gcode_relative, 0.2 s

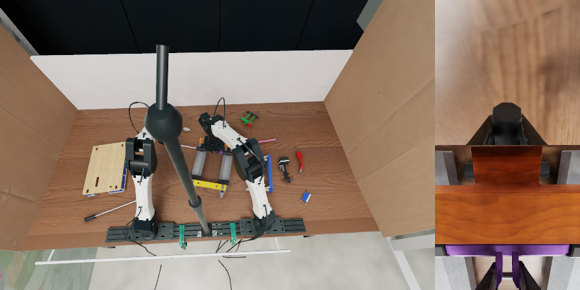R 368 -48 84, 0 0 -100, -22 -98 0, 16. L 437 186 69, 0 2 -100, 97 -22 0, 18. Camera -149 -35 1010, 51 -3 -86, -5 -100 0

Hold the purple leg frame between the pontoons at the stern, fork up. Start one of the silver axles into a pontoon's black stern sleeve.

T1 G91 G1 X0.0 Y0.0 Z0.0 A0.0 B0.0 C0.0 S0.0
T2 G91 G1 X0.4 Y0.6 Z-0.5 A0.0 B0.0 C0.0 S0.0
